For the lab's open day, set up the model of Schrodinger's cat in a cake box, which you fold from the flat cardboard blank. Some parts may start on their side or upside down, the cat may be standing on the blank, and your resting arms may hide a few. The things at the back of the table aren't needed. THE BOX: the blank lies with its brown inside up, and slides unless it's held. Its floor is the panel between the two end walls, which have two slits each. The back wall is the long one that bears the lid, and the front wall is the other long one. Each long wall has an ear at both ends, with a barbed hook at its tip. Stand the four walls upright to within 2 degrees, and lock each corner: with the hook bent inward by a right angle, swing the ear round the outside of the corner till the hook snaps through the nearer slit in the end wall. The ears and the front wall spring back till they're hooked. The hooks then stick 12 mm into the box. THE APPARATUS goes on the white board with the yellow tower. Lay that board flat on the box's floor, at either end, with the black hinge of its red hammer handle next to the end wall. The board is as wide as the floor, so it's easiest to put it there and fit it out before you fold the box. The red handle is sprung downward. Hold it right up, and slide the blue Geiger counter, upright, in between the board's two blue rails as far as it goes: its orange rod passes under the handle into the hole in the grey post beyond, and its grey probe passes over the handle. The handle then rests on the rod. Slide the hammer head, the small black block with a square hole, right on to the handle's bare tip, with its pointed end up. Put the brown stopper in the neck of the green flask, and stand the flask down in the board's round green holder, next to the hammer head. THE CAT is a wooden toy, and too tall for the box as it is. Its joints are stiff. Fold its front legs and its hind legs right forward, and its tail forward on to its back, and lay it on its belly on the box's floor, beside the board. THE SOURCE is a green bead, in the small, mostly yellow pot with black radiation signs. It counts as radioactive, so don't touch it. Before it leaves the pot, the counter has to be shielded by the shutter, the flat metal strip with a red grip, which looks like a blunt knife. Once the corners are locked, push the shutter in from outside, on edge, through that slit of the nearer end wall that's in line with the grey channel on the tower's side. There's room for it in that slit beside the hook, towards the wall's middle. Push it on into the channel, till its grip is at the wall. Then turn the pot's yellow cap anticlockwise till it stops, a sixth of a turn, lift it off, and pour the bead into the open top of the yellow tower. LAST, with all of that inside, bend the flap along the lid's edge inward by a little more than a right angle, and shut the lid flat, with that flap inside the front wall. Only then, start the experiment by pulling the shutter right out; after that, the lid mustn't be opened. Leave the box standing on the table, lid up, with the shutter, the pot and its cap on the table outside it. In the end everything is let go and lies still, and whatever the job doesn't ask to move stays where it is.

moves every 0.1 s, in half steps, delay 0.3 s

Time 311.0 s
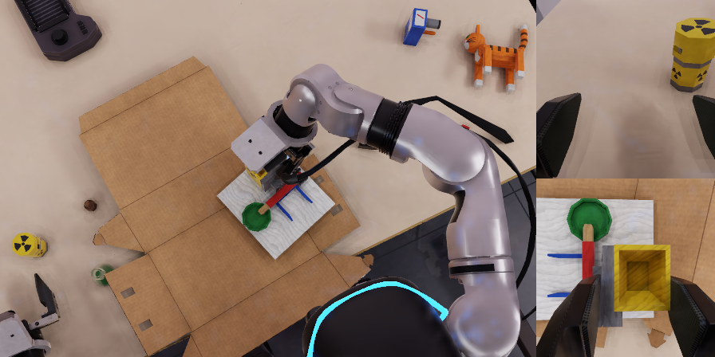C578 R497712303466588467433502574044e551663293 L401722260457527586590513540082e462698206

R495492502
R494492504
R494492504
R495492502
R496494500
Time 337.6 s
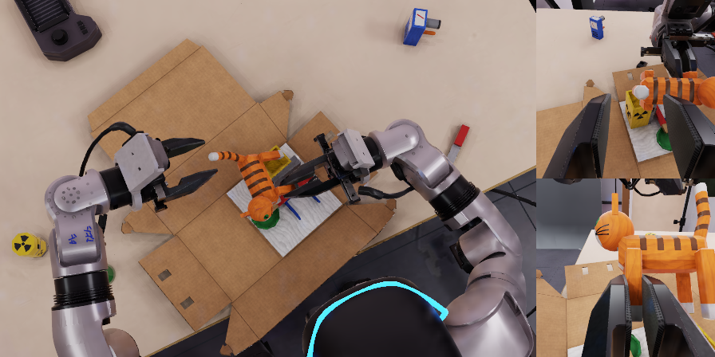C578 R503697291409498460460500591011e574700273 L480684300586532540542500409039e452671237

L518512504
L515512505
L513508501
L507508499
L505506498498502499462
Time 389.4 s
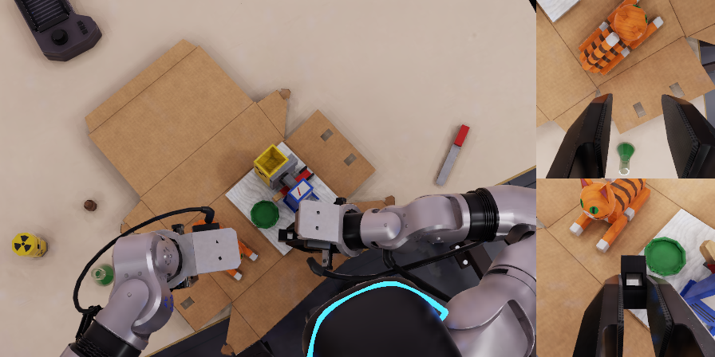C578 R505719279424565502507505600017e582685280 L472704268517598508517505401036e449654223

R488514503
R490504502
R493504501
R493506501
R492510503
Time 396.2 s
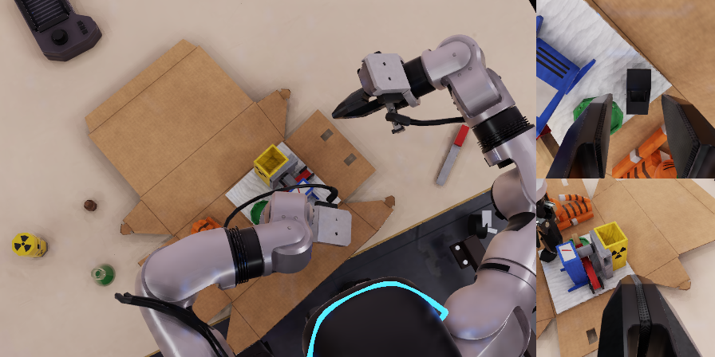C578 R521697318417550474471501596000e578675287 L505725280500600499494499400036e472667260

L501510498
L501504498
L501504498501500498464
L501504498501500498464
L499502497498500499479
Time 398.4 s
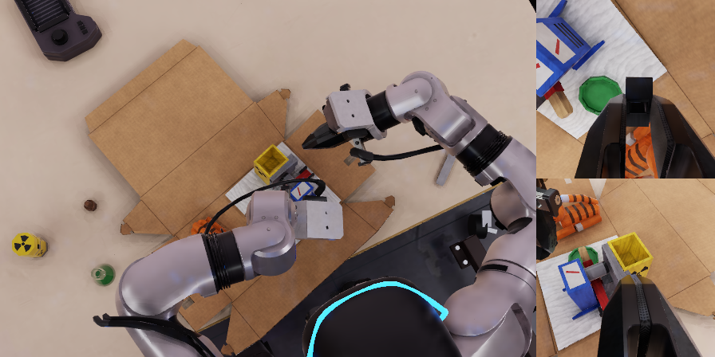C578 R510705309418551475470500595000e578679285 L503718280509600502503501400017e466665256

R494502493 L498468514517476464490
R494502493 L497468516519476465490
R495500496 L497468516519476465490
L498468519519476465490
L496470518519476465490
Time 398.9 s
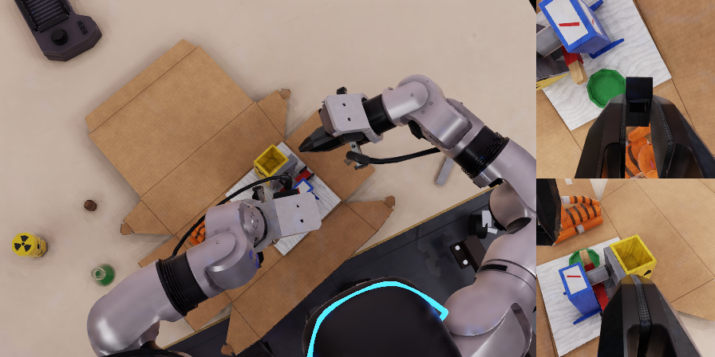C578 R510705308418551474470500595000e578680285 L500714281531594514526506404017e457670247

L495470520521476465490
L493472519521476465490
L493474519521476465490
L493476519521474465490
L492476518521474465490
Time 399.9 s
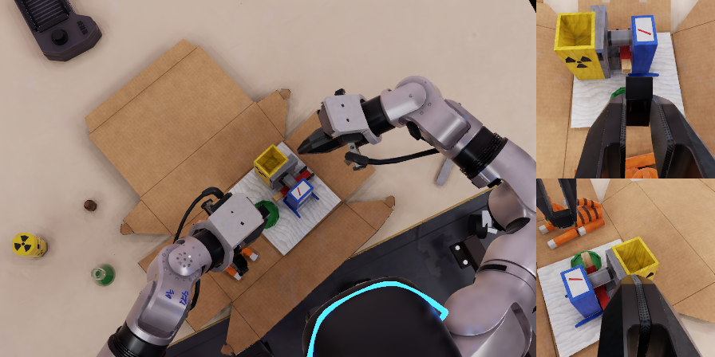C578 R509705307418550473470501595000e578680285 L496711286558563551566500425017e453686224

L511508510
L511508510
L512508508
L510506507
L508500506
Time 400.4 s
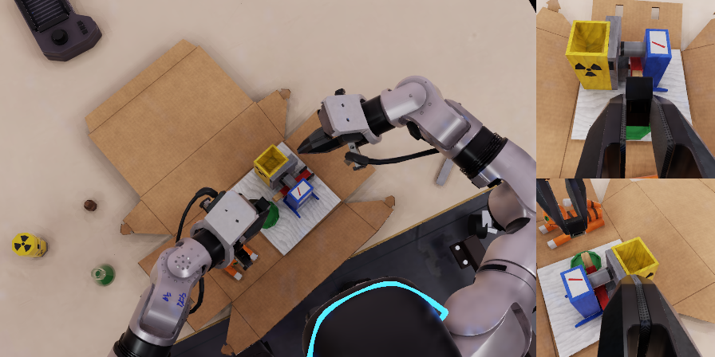C578 R509705307417550473470501595000e578680285 L497712289560556557570498429017e455690222

L506496505
L505494503
L506494501
L505492503
L506494501
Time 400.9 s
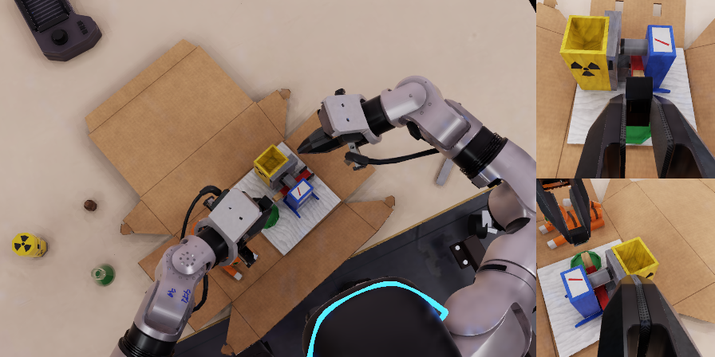C578 R509705307417550473470501595000e578680285 L498714290559557557570498429017e456691223

L506494501
L504496500
hold
hold
hold
R494514495
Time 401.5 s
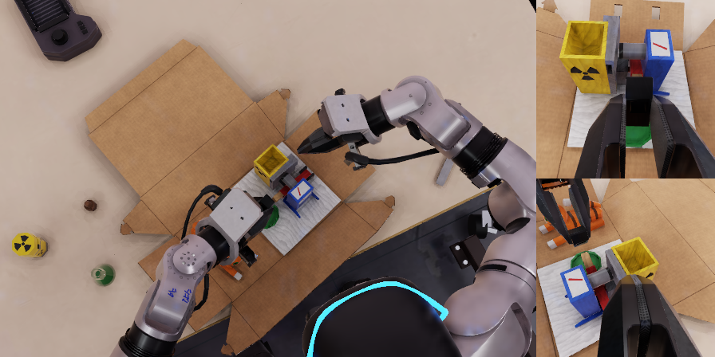C578 R509705307417550473470501595000e578680285 L498713290560556557570498428017e456691224

R488524492
R488528492
R495524496
R499522497503502499500
R501524498
R499524497
R499516497
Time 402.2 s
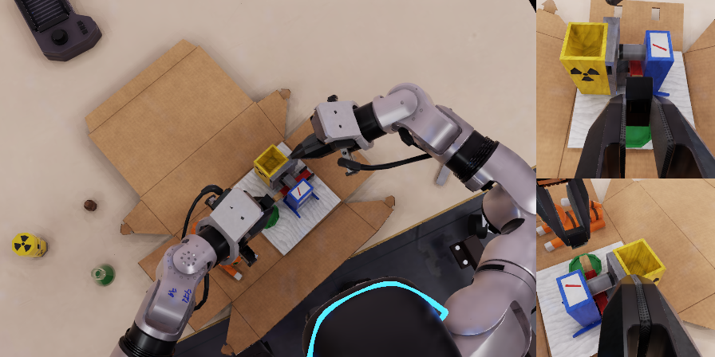C578 R507708306417549473470501595000e577682285 L498713290560556557570498428017e456691224

R502518501
R504522500
R504522500
R504518500
R503512499
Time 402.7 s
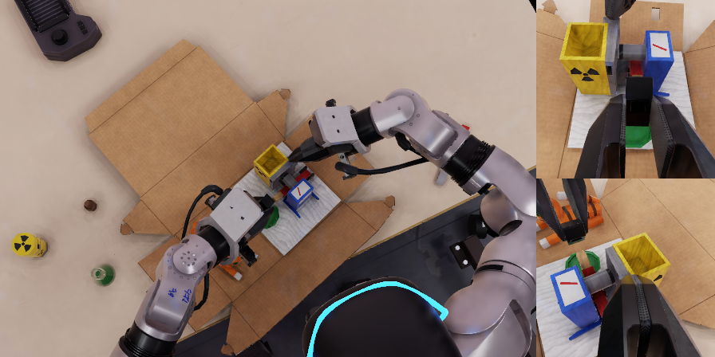C578 R506711306416548474471500596000e577684284 L498713290560556557570499428017e456691224

R504512500
R504512500
R505512498
R504512500
R503512499
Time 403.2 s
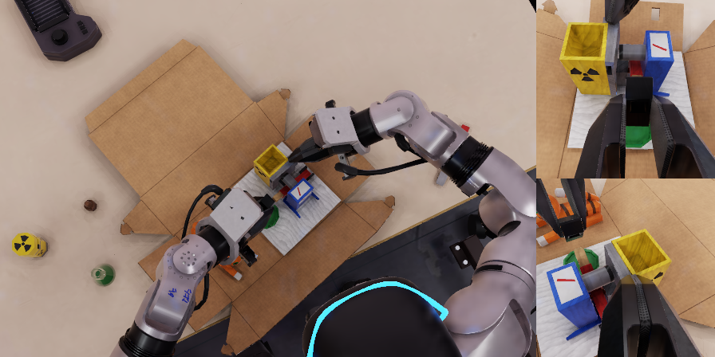C578 R506712306416548474470499596000e576684284 L498713290560556557570499428017e456691224

R504510500
R504510500 L504506502503500499490
R503510499 L507510503505500498490
R503510499 L504510502
R504510500 L499508502
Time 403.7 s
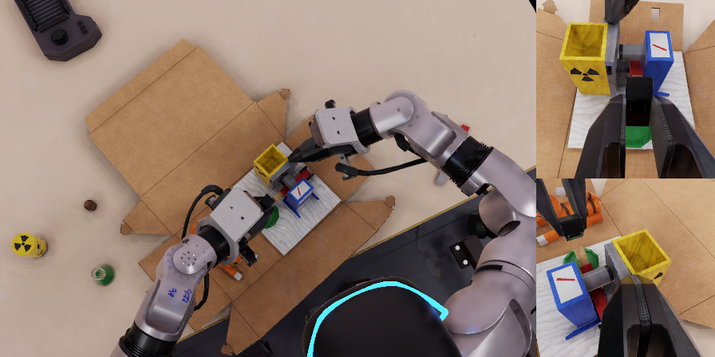C578 R506712306416548474470499595000e576684284 L498713290560555557570499428017e456691224

R504510500 L501508503
R503510499 L504510506
R503510499 L505510509
R504510500 L505510509
R503510499 L505512509
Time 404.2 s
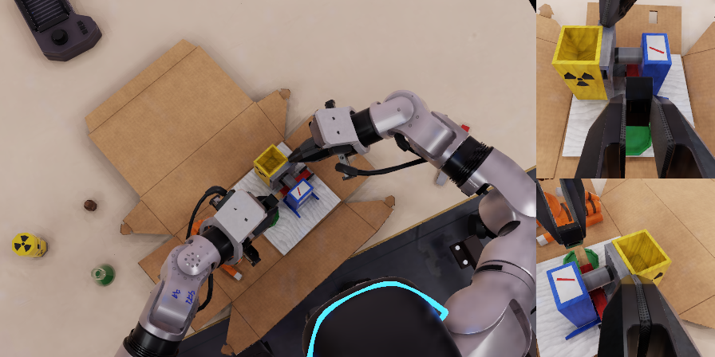C578 R506712306416548474470499595000e576684284 L500714291561553558569499428017e456693223

R503510499 L508510511
R505510498 L509508509
R504510500 L509508509
R503510499 L509508509
R504510497 L507508508
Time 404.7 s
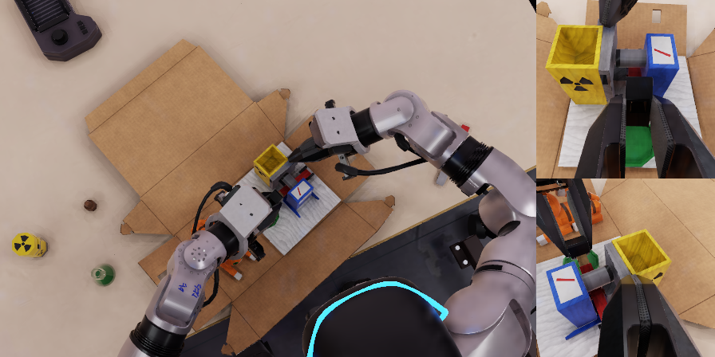C578 R506712306416548474470499595000e576684284 L501716293561554558570499428017e458694225

R504510500 L505504504
R503510499 L504502502
R504510497 L504502502
R504510497
R504510497
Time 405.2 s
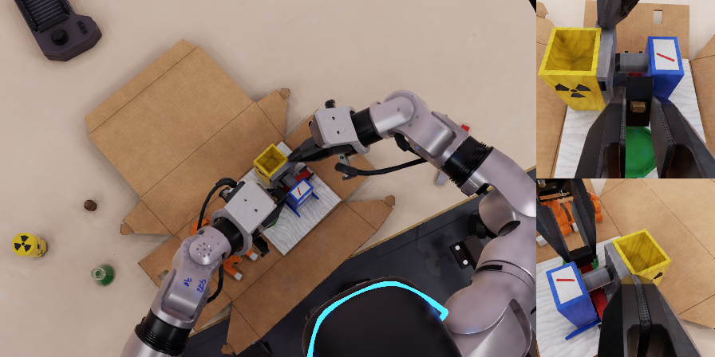C578 R506712306416548475470498595000e576684284 L503717294561554559570500428017e459695227

R504510497
R504510497
R504510497
R504510497 L503502499500500500514
R504510497 L503502499500500500512
R504510497 L503502499500500500509
R504510497
R504510497
R504510497
R504510497
R504510497
R504510497
R504510497
R504510497
R504510497
R504510497
R504510497
R508486497 L485478489
R513462500 L472456476
R539452507499504497500 L454454465498496499500
R554444516500506504500 L445464461496492498500
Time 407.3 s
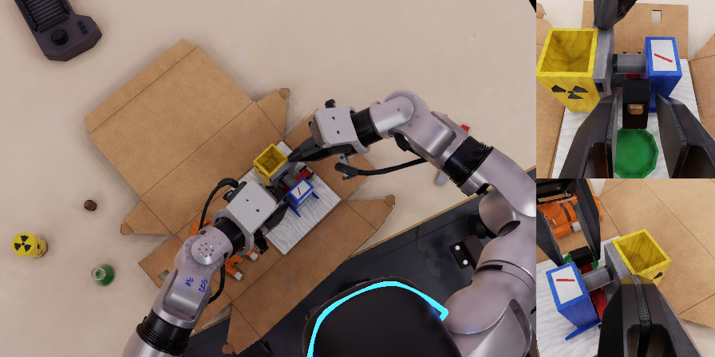C578 R506712306416548475470498596000e577684284 L503717294560554559570500428028e458694226

R545456512500506504500 L455478473496492498500
R539464511501512507500 L453484478496490500508
R541470511501520507500 L443492476493488501508
R545472512503526508500 L431496472492484503500
R542466513505526509500 L430494474495484502505
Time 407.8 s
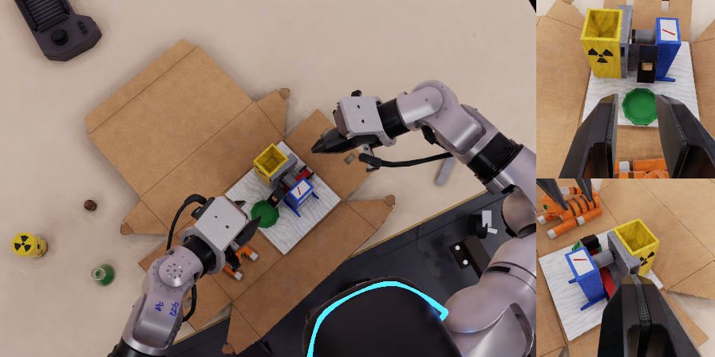C578 R515706308417551478475501597000e583679282 L492711287555557561574500432029e453688218

R542464513505526509500 L426492474495482502505
R542464515505526509500 L428492475495482502500
R540464514507526510500 L427492477496482503506
R541462517507526510500 L423492475496482503505
R539460516507524510500 L423492475496482505500
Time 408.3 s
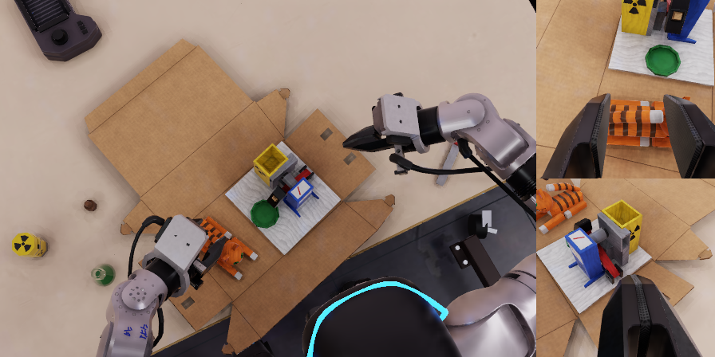C578 R526704310414550495495502600000e592674275 L477712280546564562581498442039e451681208

R540460519507526510500 L422490477496482505500e505484476
R542460519509526509500 L421492476496480505500e505488480
R537458520509526509500 L419494475495480506500
R534452522511524510500 L416496472492480507500
R536452523512524508500e517506464 L418494473494482508500
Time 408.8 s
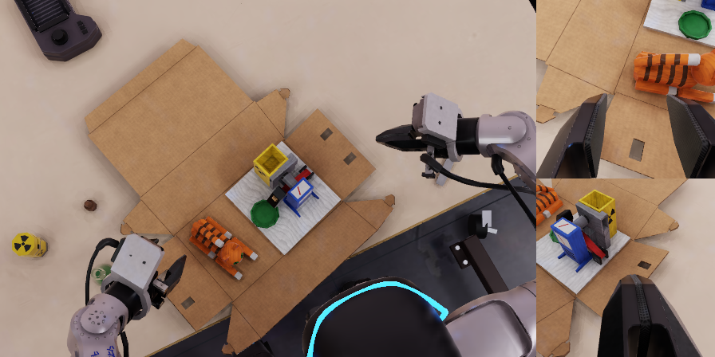C578 R538703311414549513517504598000e599667267 L462713273537568563588496453044e452675201

R536458521510524507500e514514465 L422496473493482506500
R526474514507516503500 L444494483496488505500
R522480510506512501500 L451494486498488504500
R522484510504512502500 L457496484496490503500
R523486508502512501500 L457496484496490505500
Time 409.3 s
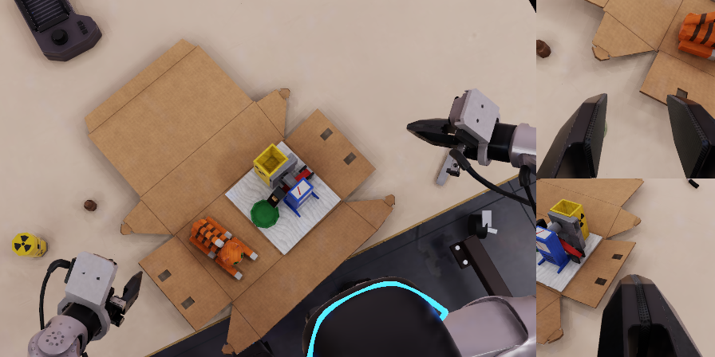C578 R547697315416545531536502593000e602665258 L446713267526573563593497464044e453673198

R519486507504510502500 L462496487496490505500
R517490506504510502500 L467496489498492504500
R515492505502508501500 L472496489499494502500
R513492506502506501500 L474496490498494504500
R511492505502506501500 L476496491498494504500
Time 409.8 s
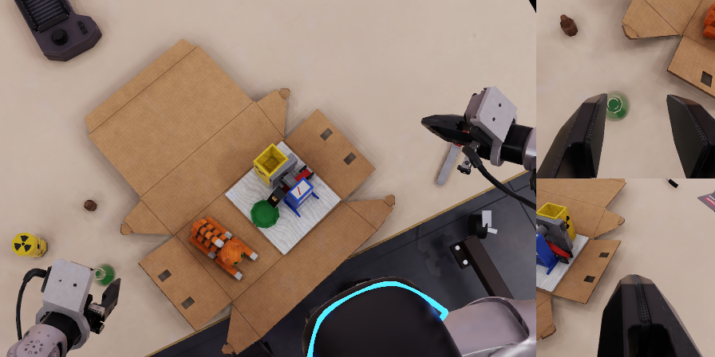C578 R552695316419543539544501590000e603666255 L439713264521576562595498470044e452671198

R514492504502506501500 L476496491498494504500
R512494503500506500500 L477496492499494502500
R507494503 L481496493
R504494502 L486496496
R502494501 L490494498
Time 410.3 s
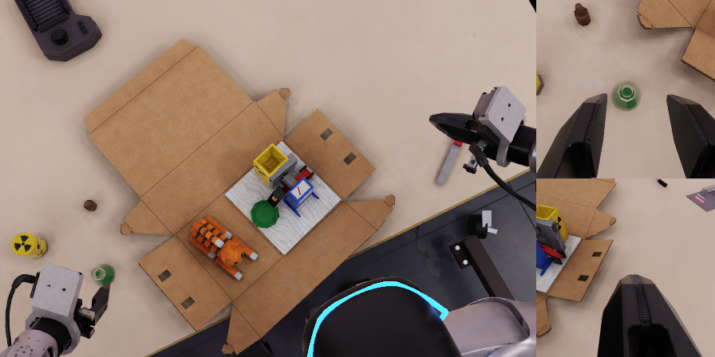C578 R554695317421543543548501588000e604667253 L436714262519576562596499473044e452671198

R502494501 L492494498
R502496501 L492494498
R502496501 L492496498
L494496499
L496498498
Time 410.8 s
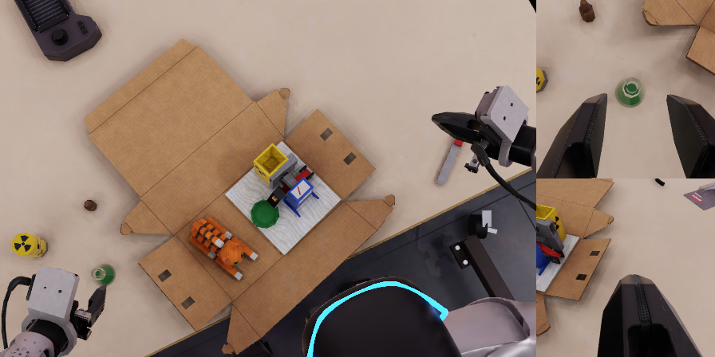C578 R555694317421544544549501587000e604666253 L434714262518576562596499474044e452671198

hold
hold
hold
hold
L503516508
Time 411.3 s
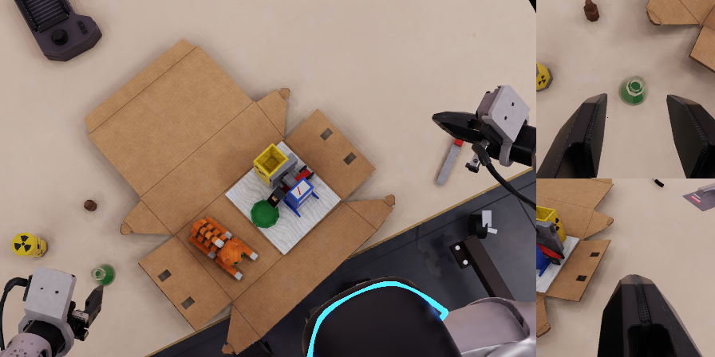C578 R555694317421543544549501587000e604666253 L434713262517577562597499475044e452671198

L505530513
L507536514
L505536509
L505530509
L503526508
L504522506
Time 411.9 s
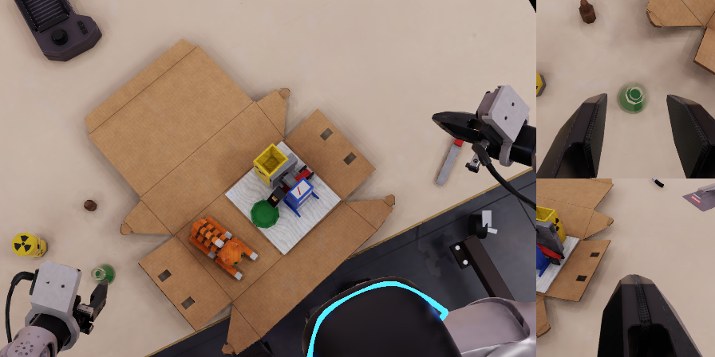C578 R555694317421543544549501587000e604666253 L434717264518576562597499474044e452673199

L504520506
L505518509
L504518511
L505514509
L505510504
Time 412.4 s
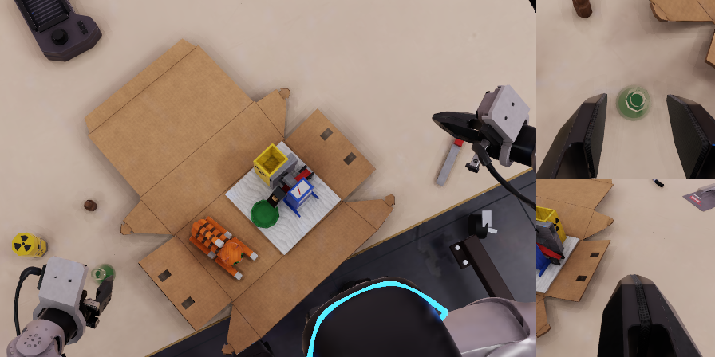C578 R555694317421543544549501587000e604666253 L435721266518577562597499474044e452676201

L504506502
L504504502498500499460
L504504502498500499460
L504504502498500499472
L502502501500500500484
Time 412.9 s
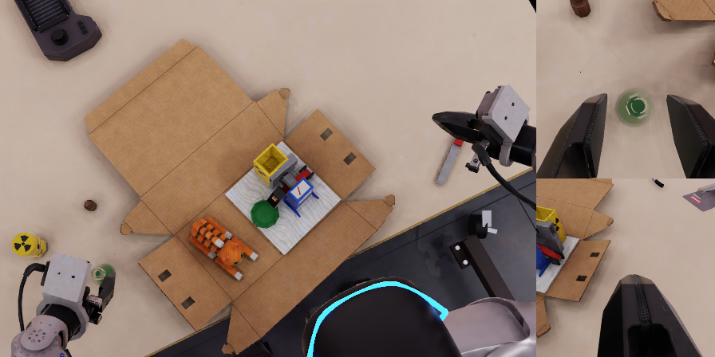C578 R555694317421543544549501587000e604666253 L435723267517577562597499474037e452677202

L502502501500500500484
L503502499500500500484
hold
hold
hold
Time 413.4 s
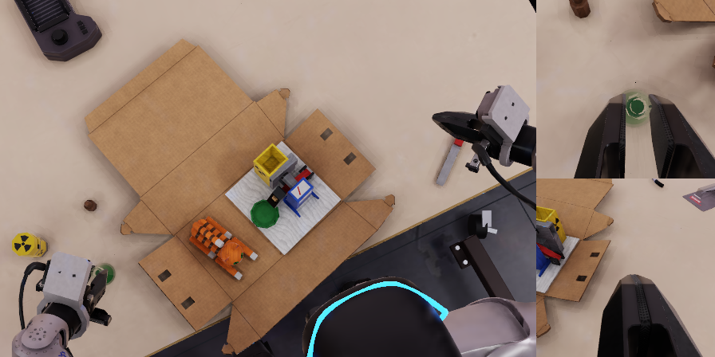C578 R555694317421543544549501587000e604666253 L435723267517577562597499474017e452677202

hold
L501466498
L500432500
L510406516503504499490
L521398532504508500490
L540408552503514499490
